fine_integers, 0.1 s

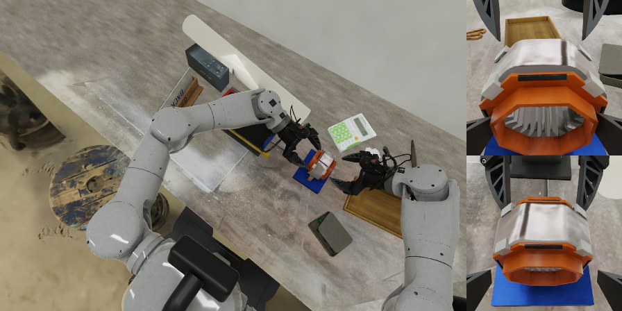R 526 -182 136, 3 68 -73, 100 -3 1, 84. L 528 -82 102, -4 -88 -47, -100 5 -1, 84. Camera 119 -26 954, 28 20 -94, 57 -82 0
52570,-18157,13605,-18088,-17706,-7286,8370,52761,-8223,10163,15131,-15936,9203,8383

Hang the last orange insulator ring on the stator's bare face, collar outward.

52572,-18143,13613,-18097,-17699,-7281,8362,52821,-8102,10139,15158,-15921,9217,8416
